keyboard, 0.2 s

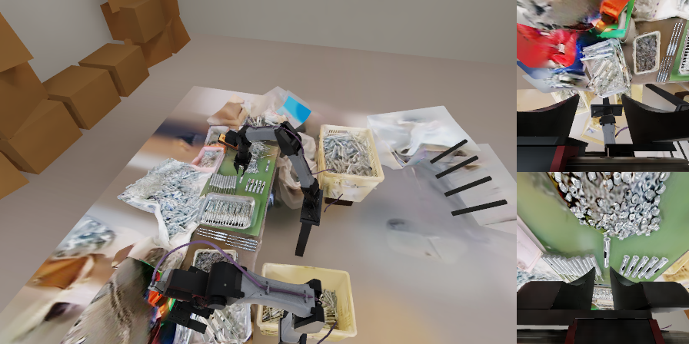R -94 1036 959, -7 100 3, 97 8 -23, 29. L -158 792 213, -45 88 13, 25 -1 97, 87. Camera 1091, 0 73 68, 100 0 0

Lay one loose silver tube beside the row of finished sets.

R> d1 f5 s1 k1 l1
